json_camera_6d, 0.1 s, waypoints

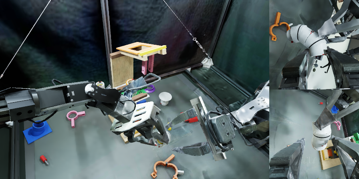R 97 127 480, -87 38 32, -33 -92 18, 51. L 63 128 467, 75 54 38, 60 -34 -72, 35. Camera 633, 1 -74 -67
{"right": {"position": [0.097, 0.127, 0.480], "rotation": [-0.369, -0.048, -0.928, -0.335, -0.925, 0.181], "gripper": 0.051}, "left": {"position": [0.063, 0.128, 0.467], "rotation": [0.260, -0.774, 0.577, 0.602, -0.336, -0.724], "gripper": 0.035}}

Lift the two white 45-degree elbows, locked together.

{"right": {"position": [0.082, 0.126, 0.479], "rotation": [-0.368, -0.073, -0.927, -0.320, -0.926, 0.200], "gripper": 0.052}, "left": {"position": [0.063, 0.129, 0.466], "rotation": [0.256, -0.776, 0.576, 0.608, -0.334, -0.720], "gripper": 0.000}}
